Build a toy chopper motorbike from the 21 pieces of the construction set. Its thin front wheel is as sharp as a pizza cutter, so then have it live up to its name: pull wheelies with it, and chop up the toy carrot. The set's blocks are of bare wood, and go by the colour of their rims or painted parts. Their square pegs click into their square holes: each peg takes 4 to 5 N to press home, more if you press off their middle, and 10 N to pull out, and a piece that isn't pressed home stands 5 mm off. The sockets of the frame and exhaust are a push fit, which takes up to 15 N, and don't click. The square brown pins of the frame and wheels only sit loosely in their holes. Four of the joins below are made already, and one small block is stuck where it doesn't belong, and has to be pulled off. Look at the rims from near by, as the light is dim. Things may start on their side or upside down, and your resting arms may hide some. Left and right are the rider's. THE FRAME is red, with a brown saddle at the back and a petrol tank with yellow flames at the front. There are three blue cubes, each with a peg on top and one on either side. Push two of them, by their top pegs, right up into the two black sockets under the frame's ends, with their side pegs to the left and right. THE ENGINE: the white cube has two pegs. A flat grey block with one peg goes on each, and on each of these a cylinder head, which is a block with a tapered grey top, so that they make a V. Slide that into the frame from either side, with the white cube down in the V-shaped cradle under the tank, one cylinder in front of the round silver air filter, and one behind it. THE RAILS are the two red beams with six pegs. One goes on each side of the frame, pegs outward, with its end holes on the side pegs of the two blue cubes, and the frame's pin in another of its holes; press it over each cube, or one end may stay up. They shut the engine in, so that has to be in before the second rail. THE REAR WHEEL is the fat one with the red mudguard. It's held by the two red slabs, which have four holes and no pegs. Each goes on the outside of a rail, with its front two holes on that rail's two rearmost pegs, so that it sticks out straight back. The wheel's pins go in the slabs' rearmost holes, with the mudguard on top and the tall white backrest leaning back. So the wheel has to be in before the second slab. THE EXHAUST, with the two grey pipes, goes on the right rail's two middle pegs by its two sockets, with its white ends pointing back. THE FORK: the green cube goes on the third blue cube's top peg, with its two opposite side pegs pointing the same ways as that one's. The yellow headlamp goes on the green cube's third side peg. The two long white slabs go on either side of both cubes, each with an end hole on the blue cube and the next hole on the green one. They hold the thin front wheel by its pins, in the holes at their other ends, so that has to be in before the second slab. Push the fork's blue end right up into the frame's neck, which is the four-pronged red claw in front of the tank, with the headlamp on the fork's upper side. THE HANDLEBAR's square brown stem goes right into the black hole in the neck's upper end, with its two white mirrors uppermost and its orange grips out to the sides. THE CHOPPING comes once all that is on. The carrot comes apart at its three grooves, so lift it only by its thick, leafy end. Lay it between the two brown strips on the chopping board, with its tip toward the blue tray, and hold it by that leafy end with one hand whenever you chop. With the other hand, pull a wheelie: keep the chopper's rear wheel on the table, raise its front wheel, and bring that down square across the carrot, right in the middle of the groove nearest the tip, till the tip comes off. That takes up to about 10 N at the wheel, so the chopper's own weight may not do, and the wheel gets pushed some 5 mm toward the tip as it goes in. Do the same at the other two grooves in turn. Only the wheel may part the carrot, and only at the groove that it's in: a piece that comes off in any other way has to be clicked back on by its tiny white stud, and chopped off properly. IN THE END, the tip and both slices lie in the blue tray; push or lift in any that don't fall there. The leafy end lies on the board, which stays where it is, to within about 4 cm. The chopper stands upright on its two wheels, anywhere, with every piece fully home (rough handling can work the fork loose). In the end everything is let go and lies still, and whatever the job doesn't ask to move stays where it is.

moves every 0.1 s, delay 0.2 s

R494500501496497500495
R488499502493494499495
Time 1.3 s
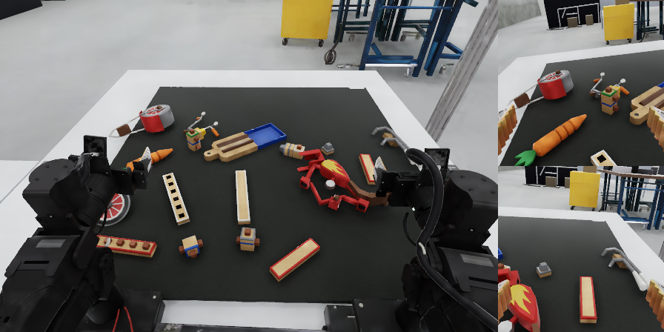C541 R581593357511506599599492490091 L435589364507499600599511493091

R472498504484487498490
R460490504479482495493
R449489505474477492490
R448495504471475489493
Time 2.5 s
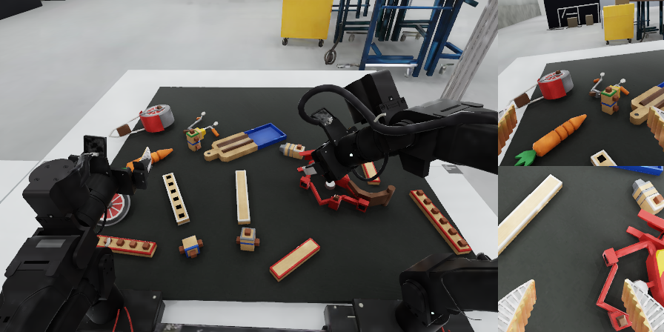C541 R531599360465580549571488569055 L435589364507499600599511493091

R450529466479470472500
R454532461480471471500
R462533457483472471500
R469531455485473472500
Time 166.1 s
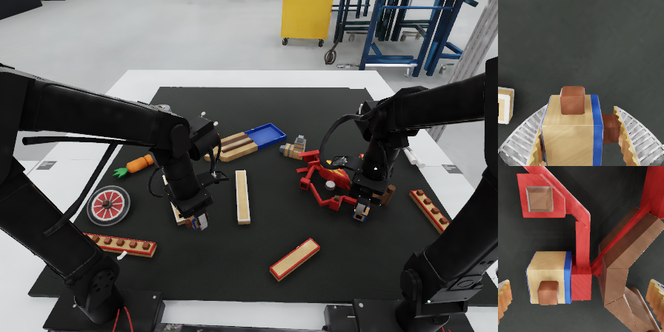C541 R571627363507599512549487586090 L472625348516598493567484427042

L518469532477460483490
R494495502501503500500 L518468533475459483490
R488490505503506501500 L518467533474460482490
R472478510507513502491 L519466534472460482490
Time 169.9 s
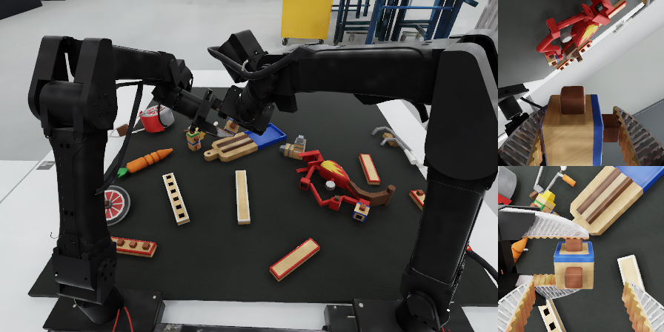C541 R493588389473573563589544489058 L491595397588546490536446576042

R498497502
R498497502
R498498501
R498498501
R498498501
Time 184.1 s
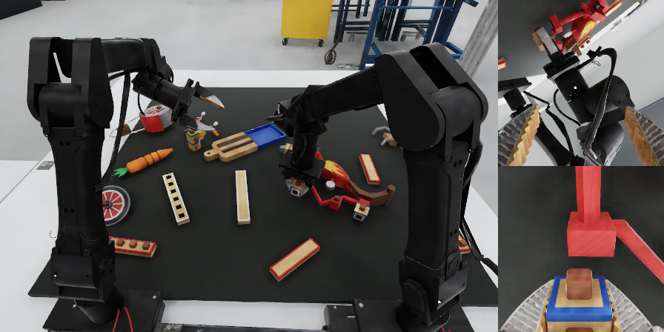C541 R533633376500600502586501450031 L480589399588546490536447576059

R504506498
R505508499
R505510500
R505510501
R504511501
R503511503
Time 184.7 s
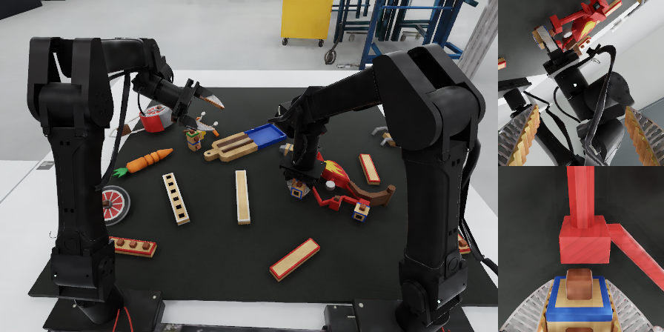C541 R534635375501600500586499449031 L480589399588546490536447576059

R502508503
R501506503
R500504502
R500504502
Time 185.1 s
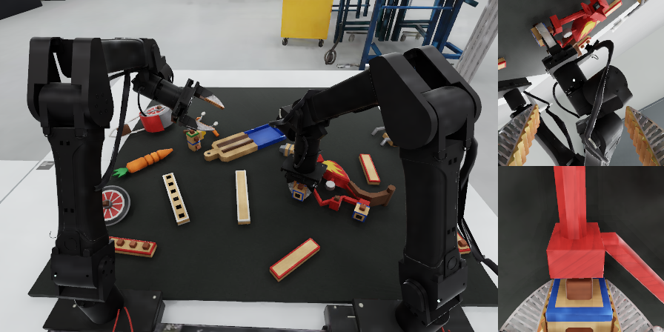C541 R535637376501600500586499449031 L480589399588546490536447576059

R500504501
R500504501
R500504501
R500504501
R500504501
R500504501
R500504501
R500504501
R500503501
hold
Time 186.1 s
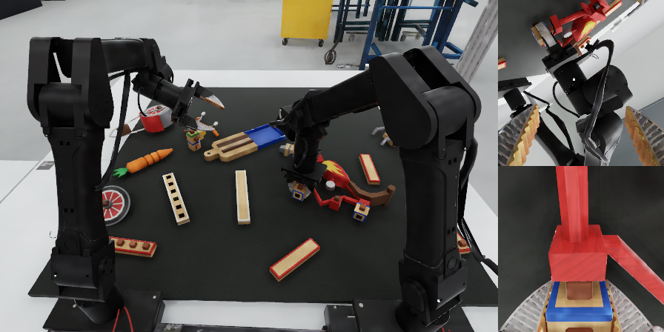C541 R535637376501600500586499449031 L480589399588546490536447576059

hold
hold
hold
hold
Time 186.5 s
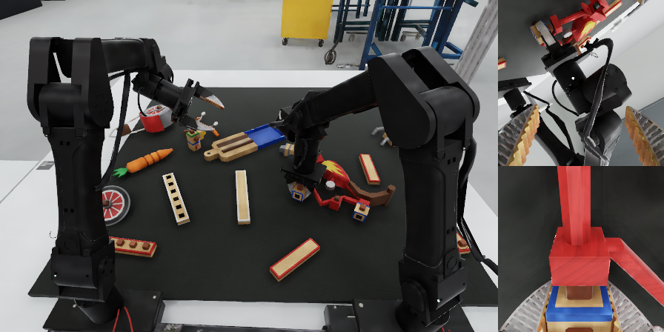C541 R534638376501600501586499450031 L480589399588546490536447576059

R501501500
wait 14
R500500501
R501500503
R502500504
R502499505
R501498506
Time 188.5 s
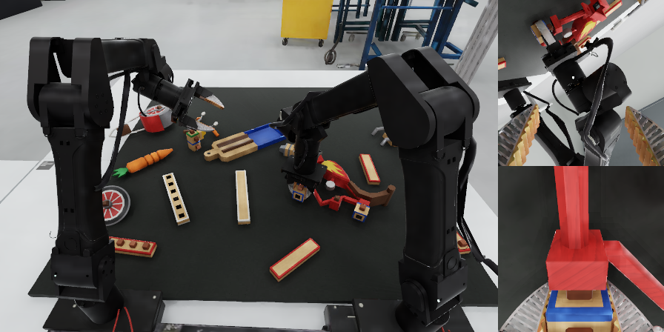C541 R535638376501600500586499450031 L480589399588546490536447576059

R501497507
R502497508
R502497510
R502497510
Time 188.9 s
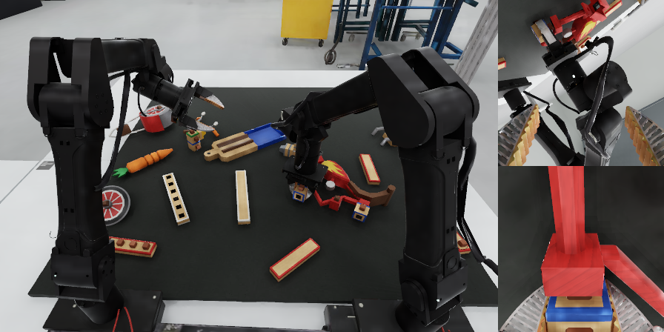C541 R535638376500600500587500450031 L480589399588546490536447576059

R502497509
R501497508
R501497508
R501497508
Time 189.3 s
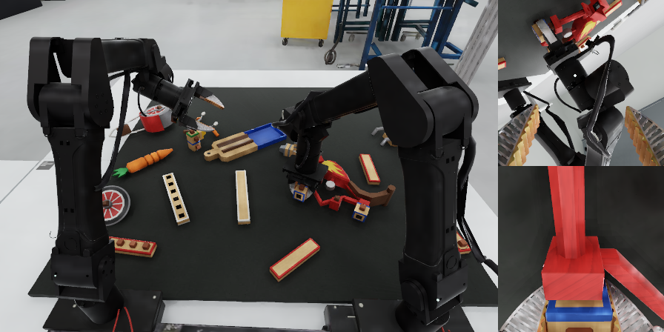C541 R536638376500600499587500450031 L480589399588546490536447576059

R501497508
R501497508
R501497508
R502497507
R501497504
R501498503
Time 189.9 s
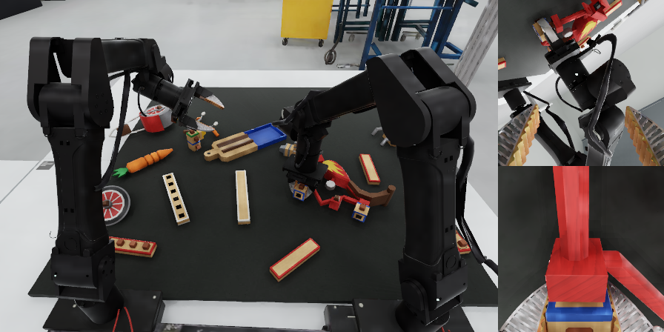C541 R536638378500600499586500450031 L480589399588546490536447576059

R500498502
R500498502
R500498502
R500498502
R500498502
R500498502
R500498501
R499498501
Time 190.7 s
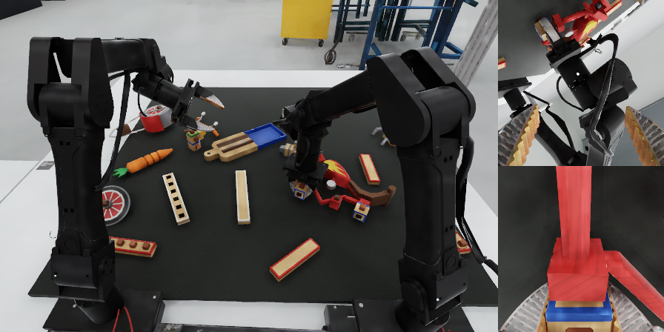C541 R536638378500600500586499450031 L480589399588546490536447576059

R499498500
R499498500
R499498500
R499498500
R499498500
R499498500
hold
R499498500
R499498500
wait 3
R499499500500500501514
R499499500500500501512
R499499500500500501511
hold
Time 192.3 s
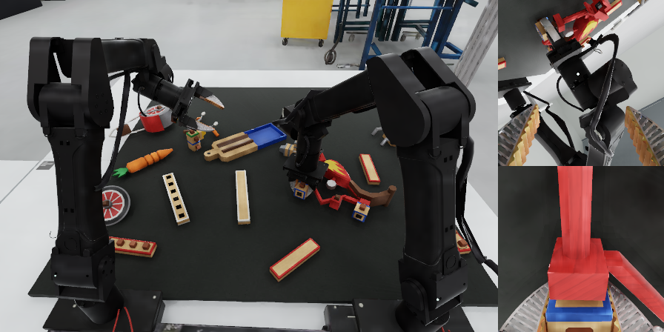C541 R536638378501600500586499450043 L480589399588546490536447576059

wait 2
R499496500
R499492500
R499483500500498500500
R499473500500496500500
R500466498499487499500
R501462495499478498500
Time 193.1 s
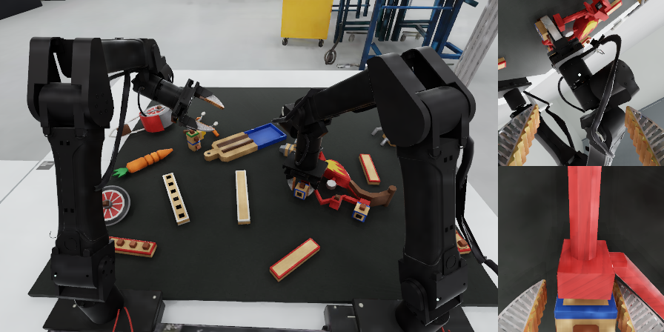C541 R536636380500600502587501451043 L480589399588546490536447576059

R501466493499466497500
R501472492498457495500
R502480492498452494500
R501484493498449494500
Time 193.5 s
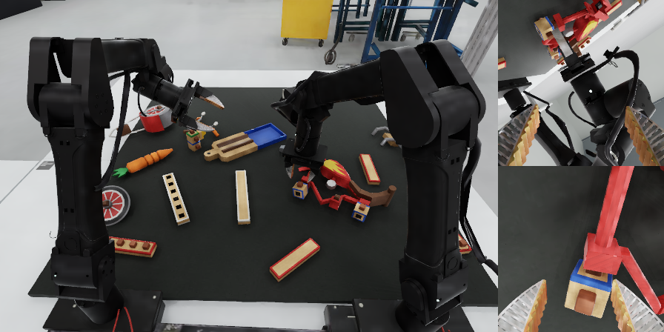C541 R535627382499600504595502470043 L480589399588546490536447576059

R500489493498447494535
R498491494498446494535
R497496496499445494518
R496500497499445494500
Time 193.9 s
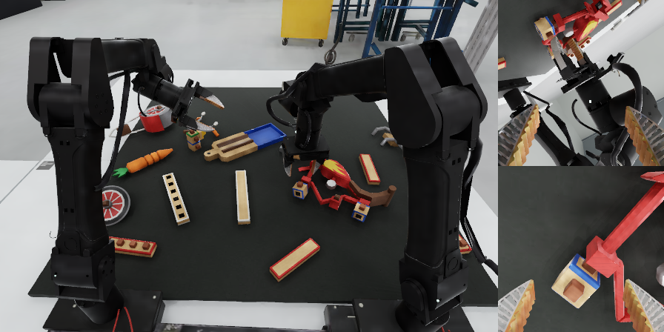C541 R535623383502600505597497523077 L480589399588546490536447576059

R496506497499447494500
R496510499499449494500
R496512499499459495500
R496514499499468496500
